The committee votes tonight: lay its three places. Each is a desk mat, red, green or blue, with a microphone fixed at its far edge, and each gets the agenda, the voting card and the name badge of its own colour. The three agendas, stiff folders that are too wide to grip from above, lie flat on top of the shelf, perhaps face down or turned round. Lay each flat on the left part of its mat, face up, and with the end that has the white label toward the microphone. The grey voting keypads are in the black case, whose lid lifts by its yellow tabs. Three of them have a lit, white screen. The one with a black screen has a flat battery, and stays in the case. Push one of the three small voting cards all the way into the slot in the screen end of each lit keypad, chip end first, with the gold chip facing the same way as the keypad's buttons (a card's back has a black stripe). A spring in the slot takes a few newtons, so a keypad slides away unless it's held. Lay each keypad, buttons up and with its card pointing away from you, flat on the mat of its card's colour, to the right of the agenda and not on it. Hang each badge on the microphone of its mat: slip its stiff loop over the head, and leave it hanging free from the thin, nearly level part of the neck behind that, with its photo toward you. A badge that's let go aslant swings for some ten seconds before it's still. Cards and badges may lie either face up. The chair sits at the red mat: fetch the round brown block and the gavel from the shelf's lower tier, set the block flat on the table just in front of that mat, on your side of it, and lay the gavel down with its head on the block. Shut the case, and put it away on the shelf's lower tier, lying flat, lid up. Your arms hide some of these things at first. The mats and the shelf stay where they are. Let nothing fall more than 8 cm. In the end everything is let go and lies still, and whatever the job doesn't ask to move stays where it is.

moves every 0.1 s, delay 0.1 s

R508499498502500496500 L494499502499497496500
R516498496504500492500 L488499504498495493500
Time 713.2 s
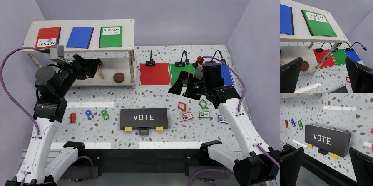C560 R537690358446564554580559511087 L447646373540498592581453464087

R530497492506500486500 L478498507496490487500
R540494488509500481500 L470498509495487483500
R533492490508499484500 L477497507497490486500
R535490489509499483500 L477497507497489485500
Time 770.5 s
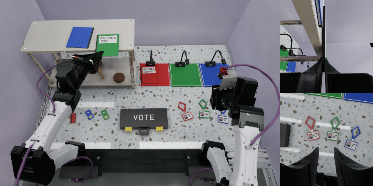C560 R576683345490567574599499514028 L455654390532500595500400500005

hold
hold
L500493501
L500484501
L500473495
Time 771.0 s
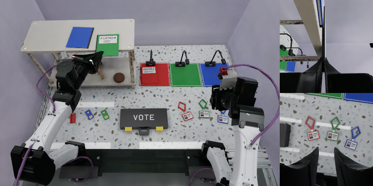C560 R576683345490567574599499514028 L455654390531501595499400501005

L501463489
L510456479503503499496
L519452470505505497496
L530455469506508494496
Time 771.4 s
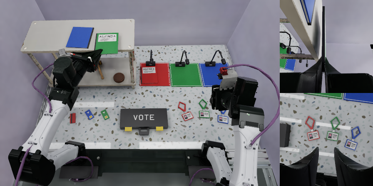C560 R576683345490567574599499514028 L456648387533503594500400504005

L539460472506510492496
L540465479506510491496
L541471483504510491496
L542470485504509490496
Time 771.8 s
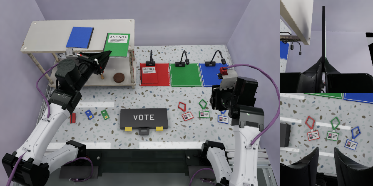C560 R576683345490567574599499514028 L469643379545501589495400504005

L543469486504509489496
L543471487503508489496
L542473488502507489496
L542475489502506489496
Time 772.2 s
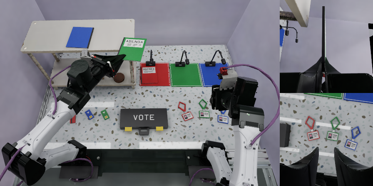C560 R576683345490567574599499514028 L484644375556503583491401510005

L542479490501505490496
L541483492500505491496
L540485493499504492496
L527479496501502492496
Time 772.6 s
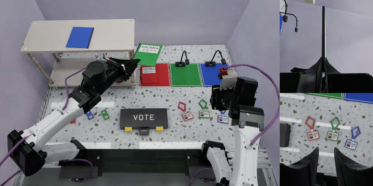C560 R576683345490567574599499514028 L498649371562508578490402518005

L527482496501501493496
L528484496501500493496
L536489494500501493496
L528486495501501494496
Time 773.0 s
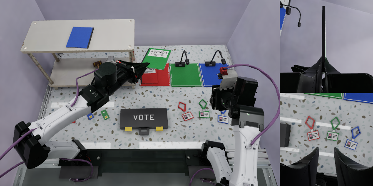C560 R576683345490567574599499514028 L507654370565512575490403524005

L526489497500500494496
L526489499500499495496
L534493497499500495496
L528491496501500495496
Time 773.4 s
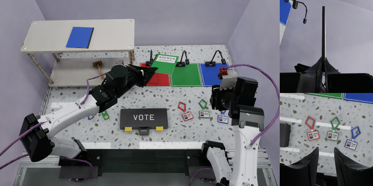C560 R576683345490567574599499514028 L516660369566518573493405530005

L527495498500499496496
L526495499501498496496
L532499499500498497496
L527494498501499496496
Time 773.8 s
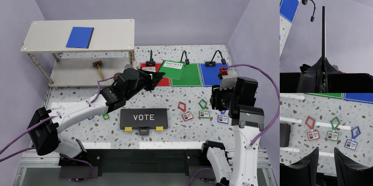C560 R576683345490567574599499514028 L524668368566524571497406535005

L526497500500498497496
L526496501501497496496
L531501502500497497496
L526498500501498497496
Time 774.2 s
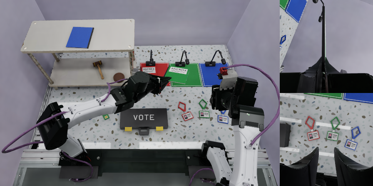C560 R576683345490567574599499514028 L531676367564530570500408539005

L525502502501497498496
L525501504501496498496
L530505505501496499496
L525501503501497498496
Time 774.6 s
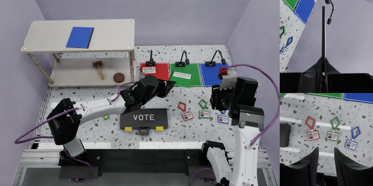C560 R576683345490567574599499514028 L537685368562536570504410543005

L523505505501496499496
L522506508501495499496
L527510511501494500496
L522506508502496499496
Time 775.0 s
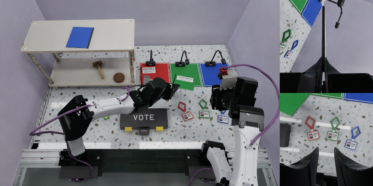C560 R576683345490567574599499514028 L542694369559541570507411546005

L520509510502495500496
L519509514502494500496
L523512519502493500496
L519506514502494499496
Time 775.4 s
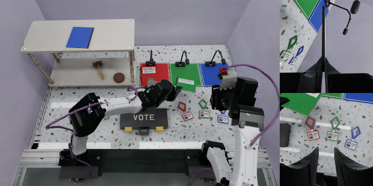C560 R576683345490567574599499514028 L547703373554545571509413548005

L515509517502494500496
L513508522503493500496
L516510530503492500496
L514515536503491500496
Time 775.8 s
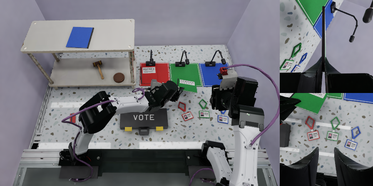C560 R576683345490567574599499514028 L551711377551547572511414549005

L508516541503490501496
L503514547503488500496
L499506551504488499496
L497502549504488499496
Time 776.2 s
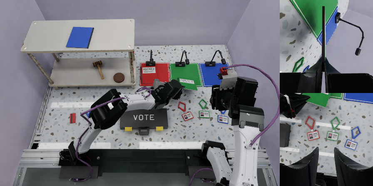C560 R576683345490567574599499514028 L553721387544549575509414551005

L496499542504490499496
L497497536504491499496
L499493526504493499496
L499492522504494499496
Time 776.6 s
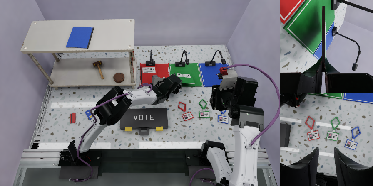C560 R576683345490567574599499514028 L552725398539548578506414550005

L498491520503495499496
L498490520503495498496
L497490520503495499496
L497491519503495499496
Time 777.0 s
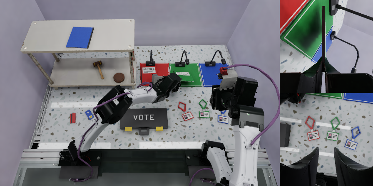C560 R576683345490567574599499514028 L551726401537548579505414550005

L498491517503495499496
L499491516504495499496
L499491516504495499496
L499490514504496499496
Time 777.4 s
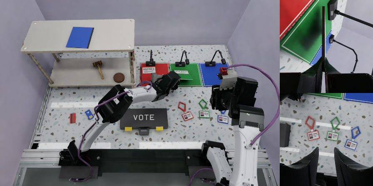C560 R576683345490567574599499514028 L551727404536548580504414550005

L499488512503496499496
L500487510504496499496
L501486509504497498496
L501486509504497498496
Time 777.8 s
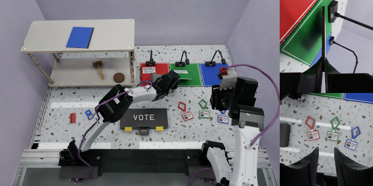C560 R576683345490567574599499514028 L550727405535548580504414550005

L501487508503497499496
L501488508503497499496
L500491506502498499496
L498498503
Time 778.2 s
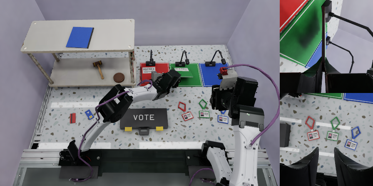C560 R576683345490567574599499514028 L551723407535545582501412548005

L498503500
L498503500
L499503499
L500503498
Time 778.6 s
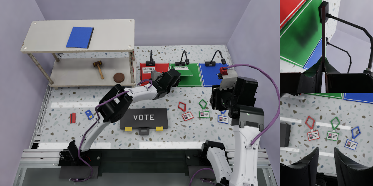C560 R576683345490567574599499514028 L551723407534545583501412548005

L500503498
L500503499
L500503499
L500503499
L500502499
L500502499
L500502499
L500502499
L500502499
L500502499
L500502499
L500502499
L499506498
L498509497500499500496
L498510497
L500508498
L501504500
L502503500502499498496
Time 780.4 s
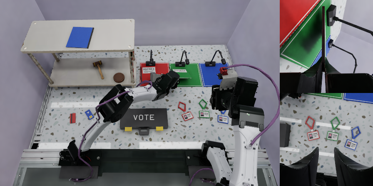C560 R576683345490567574599499514028 L550728406533548582503413549005

L502500500502499498496
L502502500502499498496
L501504500
L501504499
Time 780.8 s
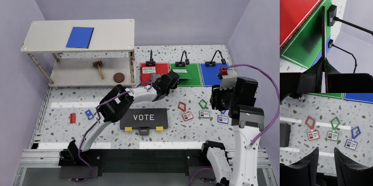C560 R576683345490567574599499514028 L550728407533546582502413549005

L501504499
L500503499
L500503499
L500503499
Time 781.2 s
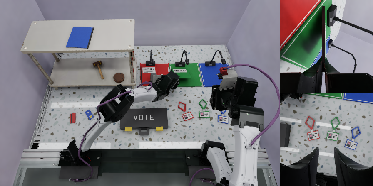C560 R576683345490567574599499514028 L550729407533546582501412548005

L500503499
L500503499
L500502499
L500502498
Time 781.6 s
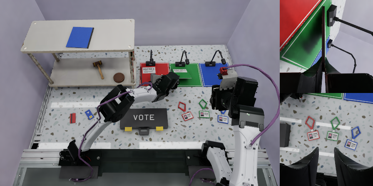C560 R576683345490567574599499514028 L550729407534545583500412548005

L499502499
hold
hold
hold
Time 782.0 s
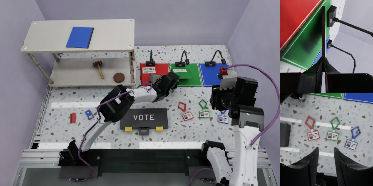C560 R576683345490567574599499514028 L550729407533545583500412547005

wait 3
L501501502
L502501505
L504501507
L506501508
L505500506
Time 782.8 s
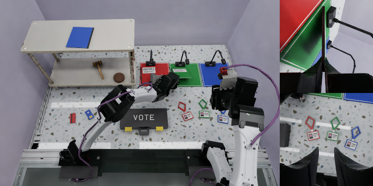C560 R576683345490567574599499514028 L550729408533544584499412547005

L503500504
L502500503
L502500503
L501500503
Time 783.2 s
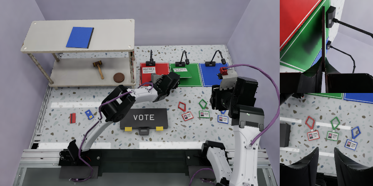C560 R576683345490567574599499514028 L551729409533544584499412547005

L501500502
L501500502
hold
hold
